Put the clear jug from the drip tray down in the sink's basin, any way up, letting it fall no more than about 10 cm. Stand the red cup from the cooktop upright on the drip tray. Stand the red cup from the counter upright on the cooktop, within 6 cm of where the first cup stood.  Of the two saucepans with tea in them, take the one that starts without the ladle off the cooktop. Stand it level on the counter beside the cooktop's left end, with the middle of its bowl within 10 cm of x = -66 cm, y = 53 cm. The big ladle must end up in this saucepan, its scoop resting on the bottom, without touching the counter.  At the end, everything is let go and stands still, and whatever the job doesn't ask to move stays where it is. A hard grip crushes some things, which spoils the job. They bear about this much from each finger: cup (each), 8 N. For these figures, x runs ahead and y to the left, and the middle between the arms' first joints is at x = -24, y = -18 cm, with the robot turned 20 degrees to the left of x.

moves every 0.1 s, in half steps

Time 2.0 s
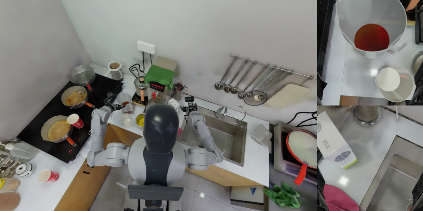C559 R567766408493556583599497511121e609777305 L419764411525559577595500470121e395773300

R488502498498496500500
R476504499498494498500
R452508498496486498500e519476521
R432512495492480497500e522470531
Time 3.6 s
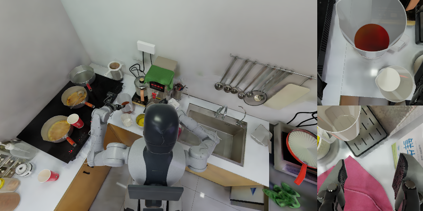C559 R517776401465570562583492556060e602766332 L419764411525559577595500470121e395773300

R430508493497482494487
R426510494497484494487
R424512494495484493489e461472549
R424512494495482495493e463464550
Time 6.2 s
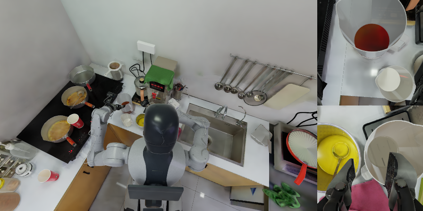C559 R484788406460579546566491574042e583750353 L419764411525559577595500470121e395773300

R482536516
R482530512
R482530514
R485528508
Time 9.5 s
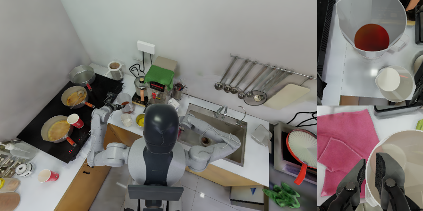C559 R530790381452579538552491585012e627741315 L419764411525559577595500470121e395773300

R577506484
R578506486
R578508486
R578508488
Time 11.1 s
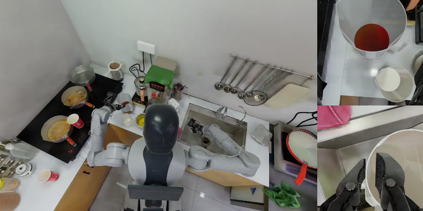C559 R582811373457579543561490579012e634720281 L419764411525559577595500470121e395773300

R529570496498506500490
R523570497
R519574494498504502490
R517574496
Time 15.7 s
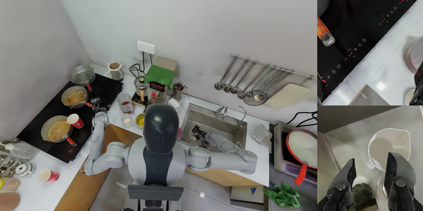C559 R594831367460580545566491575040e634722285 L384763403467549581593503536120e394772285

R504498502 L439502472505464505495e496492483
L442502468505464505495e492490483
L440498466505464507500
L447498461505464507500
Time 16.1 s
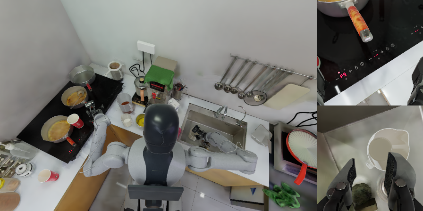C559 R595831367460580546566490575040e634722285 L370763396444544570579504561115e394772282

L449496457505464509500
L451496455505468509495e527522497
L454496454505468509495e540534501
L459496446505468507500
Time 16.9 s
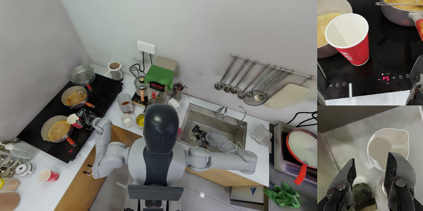C559 R595831367460580546566490575040e634722285 L353760374415532542547507588111e406780280

L478492451503484504500
L481496457501488504500e551524497
L491498477500494502500e559530510
L489508493
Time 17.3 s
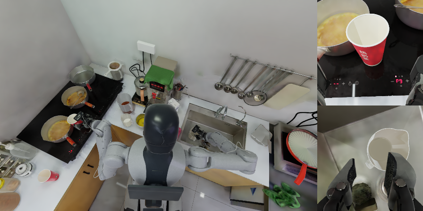C559 R595831367460580546566490575040e634722285 L350759368412529537540508591111e414784279

L481508504
L479512503e532516518
L484510502e540520521
L488510500502496498500
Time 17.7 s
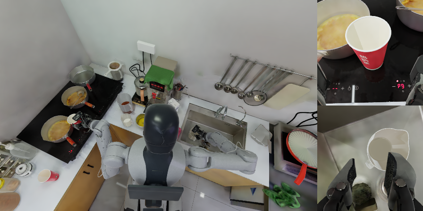C559 R595831367460580546566490575040e634722285 L347761368412529537540508591111e419786282

L488508500
L490506503
L490508501e515506508
L490506501e517506510
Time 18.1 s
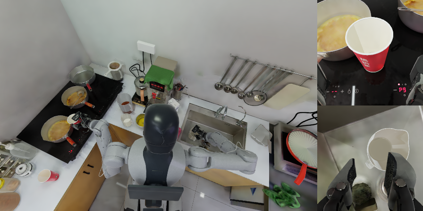C559 R595831367460580546566490575040e634722285 L345762369411529536539508592111e420787283

L494506501
L496502499
hold
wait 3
L476518511
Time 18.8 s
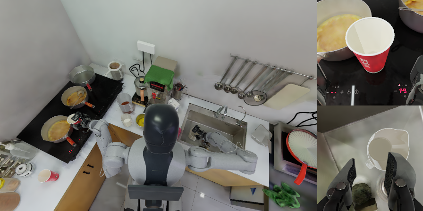C559 R595831367460580546566490575040e634722285 L343763369411529536539508592111e421787284

L455534522
L451536520
L449532520
L443532521
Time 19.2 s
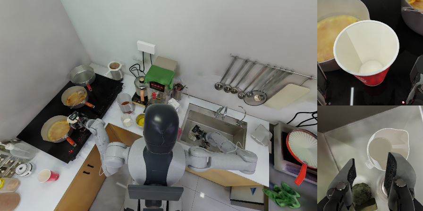C559 R595831367460580546566490575040e634722285 L334770374411529536540508592111e419787286

L464520511
L475510507502498500495
L472506513502500500495
L479504507500500500495
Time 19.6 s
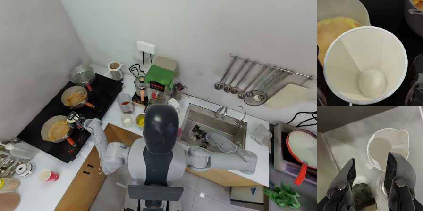C559 R595831367460580546566490575040e634722285 L328774376411529536539507592107e417787289

L492498501500500502495
L498498502500500500495
L500500500500500500495
L500498500500500500495
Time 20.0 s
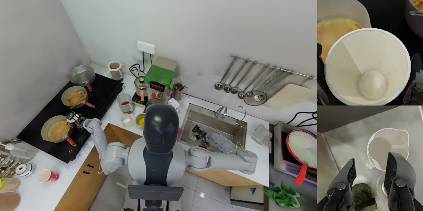C559 R595831367460580546566490575040e634722285 L327773376411529536539507592100e417787289

L500498500500500500495
L500498500500500500495
L500498500500500500495
L500498500500500500495
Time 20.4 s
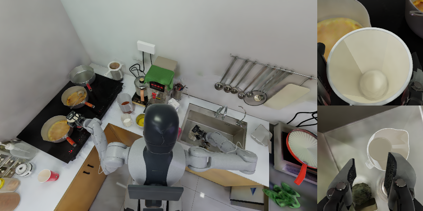C559 R595831367460580546566490575040e634722285 L327773376411529536539507592095e417787289

L500498500500500500495
L500498500500500500495
L500498500500500500508
L500492500
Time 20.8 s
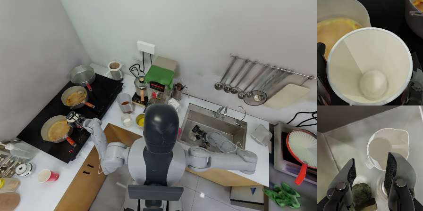C559 R595831367460580546566490575040e634722285 L327773376411529536539507592094e416786289

L500484500
L504452499
L508426497
L506442499
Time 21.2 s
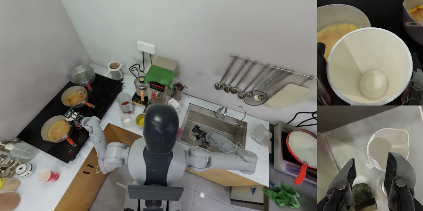C559 R595831367460580546566490575040e634722285 L328764375411529536539507592094e413785291

L502480500
hold
hold
L525496511500506500500
L550488521500510500500
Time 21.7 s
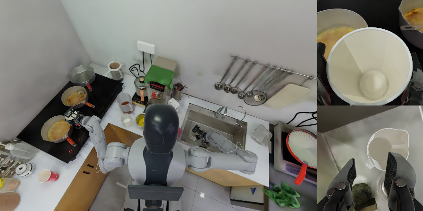C559 R595831367460580546566490575040e634722285 L330762376412529537540507591094e413785291

L565484527500514500500
L569484529500516500500
L567484529500514500500
L567484529500514500500
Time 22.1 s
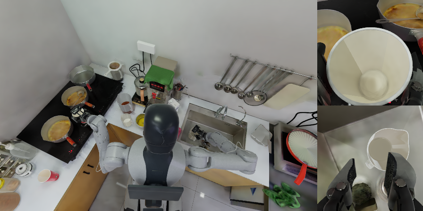C559 R595831367460580546566490575040e634722285 L343758381415529545549508587094e414786291

L566484533500516500500
L564484533500516500500
L564482533500516500500
L566480535500516500500e515506524
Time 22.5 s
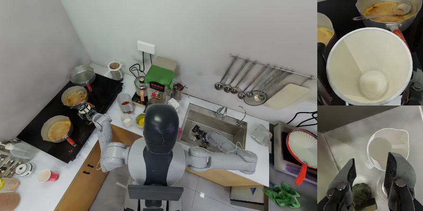C559 R595831367460580546566490575040e634722285 L357755388422529555559508580094e415786293

L564480537502516500500e518508529
L564484539502516498500
L564484539500518498500
L563482540500518500500
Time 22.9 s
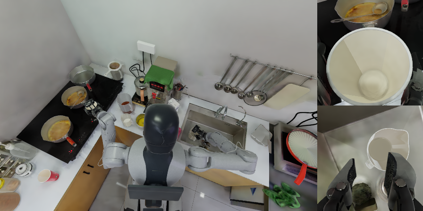C559 R595831367460580546566490575040e634722285 L370751396429529564568507573094e417787298

L561480540502518500500e516504532
L561480542502520500500e522504533
L559482540502520498500
L561482542500520498500
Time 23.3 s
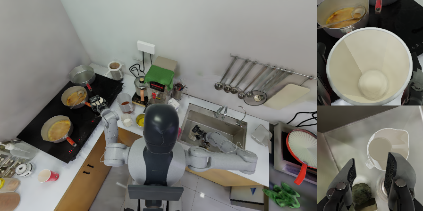C559 R595831367460580546566490575040e634722285 L382748404438529573578507563094e419787304

L561482542500522500500
L559480542500522500500e516498532
L560484538500522500500e520500531
L566486539502522498500
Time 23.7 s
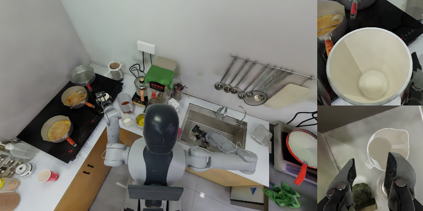C559 R595831367460580546566490575040e634722285 L394744412450529582586508550094e421786310

L564486537500522500500
L567486531500522500500
L569486527500522498500
L569488525500524498500
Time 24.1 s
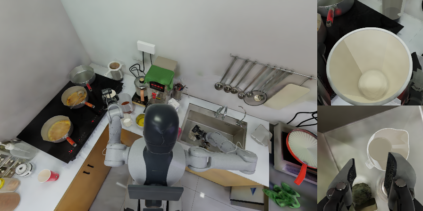C559 R595831367460580546566490575040e634722285 L407741418464529589593507535094e422785315

L572490521500524500500
L572492519500522500500e522500517
L572490517500522500500e524500519
L575494516500522498500
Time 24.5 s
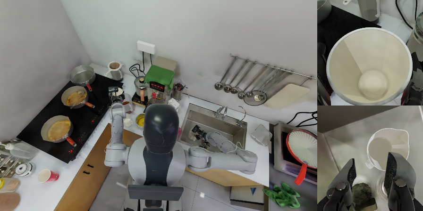C559 R595831367460580546566490575040e634722285 L422739422479529593598508520094e425785318

L575498514500522498500
L575498512500522500500
L574500508500522500500
L576504506500522500500
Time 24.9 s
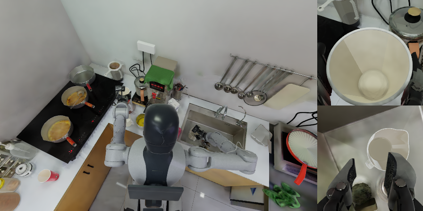C559 R595831367460580546566490575040e634722285 L436739424494529596600508504094e427785319

L576506504500520500500
L574516504500522498500
L574526504500524498500
L568536503498522500500e494504483
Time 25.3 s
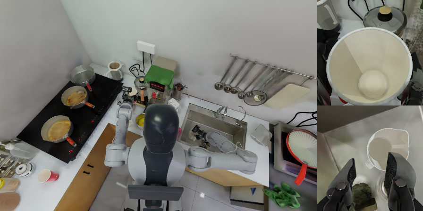C559 R595831367460580546566490575040e634722285 L451742425509528596599507489094e428786318

L560546504498520500500e489506476
L550556504498520502500
L546564504498520502500
L538568505498518500500
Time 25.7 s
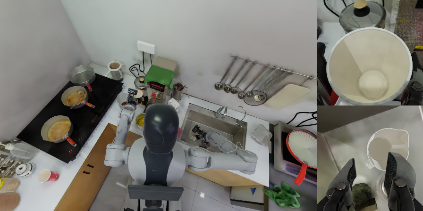C559 R595831367460580546566490575040e634722285 L462752426523527594596508474094e427787312

L534574504496516499500
L532574504496516499500
L532572504498518500500
L528576504498516502500
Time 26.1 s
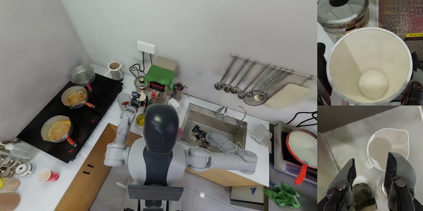C559 R595831367460580546566490575040e634722285 L468765427534527590592508463094e425788306

L526574503498516502500
L530572502496518499500
L532572502496518499500
L532572500498516500500
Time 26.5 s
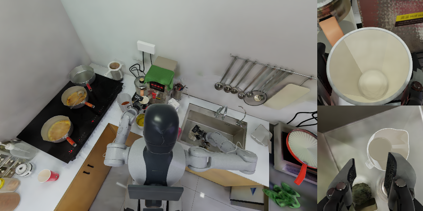C559 R595831367460580546566490575040e634722285 L475778428546528585587507451094e423788304

L537552495498516500500
L541534491498518502500
L527512495500510500500
L523506497500508500500
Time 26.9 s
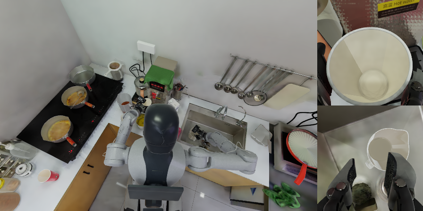C559 R595831367460580546566490575040e634722285 L481784427553529580582507443094e423788304

L529502494500508500500
L531502492500508500500
L521502495500506500500
L510508497
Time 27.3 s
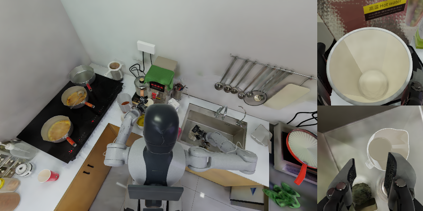C559 R595831367460580546566490575040e634722285 L485785426557529577579508439094e423788305

L504514501
L504516499
L502516498
L502516498
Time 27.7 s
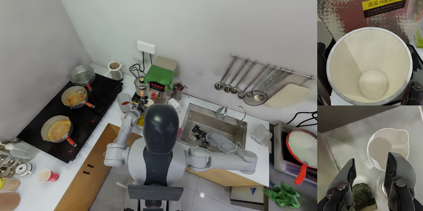C559 R595831367460580546566490575040e634722285 L486787426557528577579508439094e423788305

L502514498
L502512498
L502512498
L502510498498500500520
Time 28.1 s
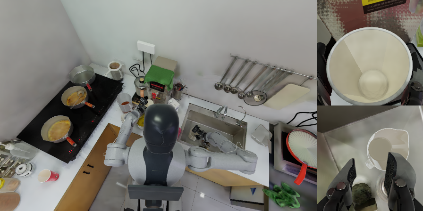C559 R595831367460580546566490575040e634722285 L485789426557528577579508439097e423788304

L504506499498500500520
L504504499500500500513
L504502499
L502502500
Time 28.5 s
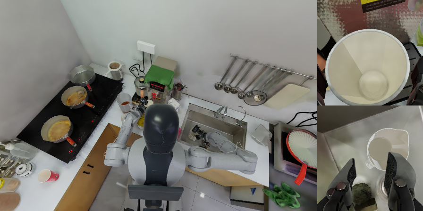C559 R595831367460580546566490575040e634722285 L486789426557529577579508439113e422788303

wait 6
L481480473
L461460446
L447460441504500499500
L449474445506498497500
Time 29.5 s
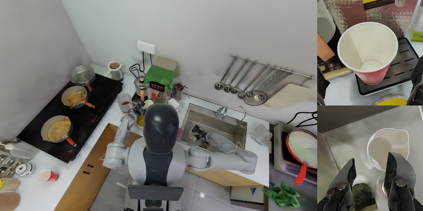C559 R595831367460580546566490575040e634722285 L479783416557526578579507439113e418787295

L450484447506496497500
L448490447506496497500
L446496449506494497500
L444500450506492497500
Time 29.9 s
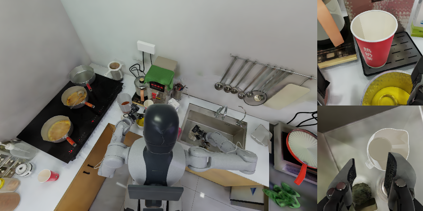C559 R595831367460580546566490575040e634722285 L469780406555520581582507443113e413784280

L444504450506492497500
L442506450504490499500
L442506452504490499500
L441504454504488499500
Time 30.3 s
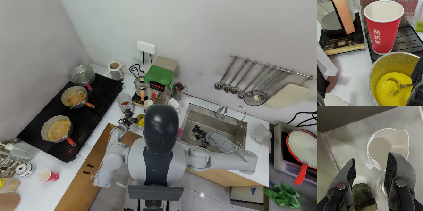C559 R595831367460580546566490575040e634722285 L459780398551515585585507448113e412779266

L441508454502488498500
L443506454502488498500
L441508454504488501500
L439506454504486501500
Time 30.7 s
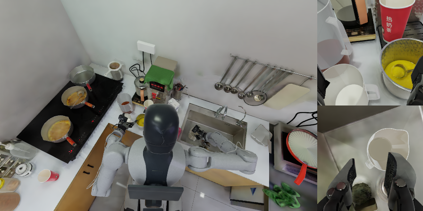C559 R595831367460580546566490575040e634722285 L445781388542512590590507457113e414770252

L439508456502486498500
L441506456502486498500
L441508456500486500500
L443506456500486500500
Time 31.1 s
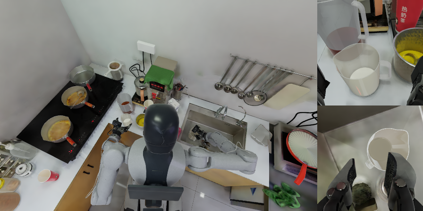C559 R595831367460580546566490575040e634722285 L433783379533510594594507467113e419762242

L441504456502486500500
L441504456502486500500
L441508456500486502500
L441506456500484502500
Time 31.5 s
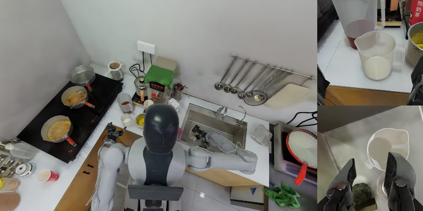C559 R595831367460580546566490575040e634722285 L422783370523508597597507477113e423755235

L439506454500484500500
L441506456500484500500e517464476
L441506456498484500500
L441506454498484500500
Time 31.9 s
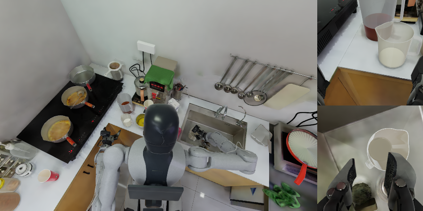C559 R595831367460580546566490575040e634722285 L410784361511507599599506488113e428749230

L441504454500482502500
L441504454500482502500
L441504454500482500500
L441504454498482500500
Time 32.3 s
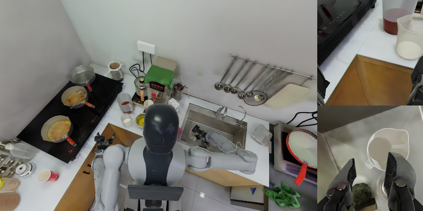C559 R595831367460580546566490575040e634722285 L398784352499507600600506501113e433744227

L441504454498482502500
L441502454498482502500
L441504454498482500500
L441502454498482502500
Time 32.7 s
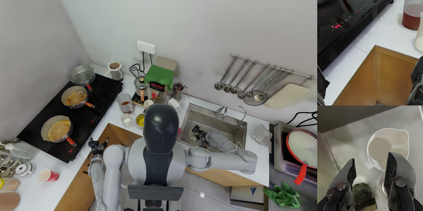C559 R595831367460580546566490575040e634722285 L386785343486508599599506514113e438741226

L441502454498482502500e532502500
L443502454498482500500e532506500
L441500454498480500500
L441500454498480502500
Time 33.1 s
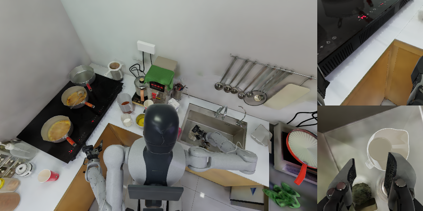C559 R595831367460580546566490575040e634722285 L375785334473510596596507527113e443741226

L443502454498480502500
L444502452498480500500
L442502452496480499500
L444502452496480499500
